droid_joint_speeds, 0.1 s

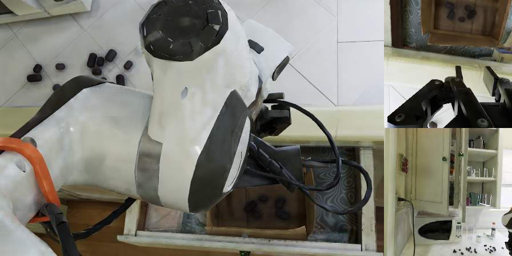R joints -9 0 -28 -139 2 142 -20, 394 -299 67, 3 -1 -100, 33 94 1, 34. Camera 174 -311 711, 38 11 -92, -35 -90 -26

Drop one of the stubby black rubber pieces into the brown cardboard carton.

[-0.11, 0.42, 0.06, 0.55, 0.27, -0.18, -0.95, 0.62]
